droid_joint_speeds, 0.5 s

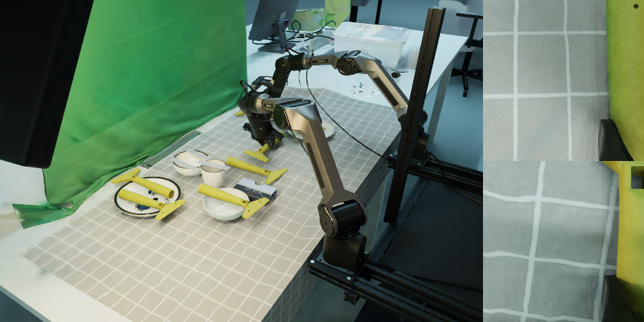R joints 0 139 -117 0 50 -10, 553 -282 20, 30 5 -95, 17 -99 0, 26. L joints -30 134 -111 -29 58 73, 404 -46 29, -2 -49 -87, -100 2 1, 24. Camera -250 1087 746, 48 -71 -52, -83 -56 0

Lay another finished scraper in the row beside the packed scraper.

[0.00, 0.00, 0.00, 0.00, 0.00, 0.00, 0.85, 0.00, 0.03, 0.00, -0.01, -0.01, 0.04, 0.87]
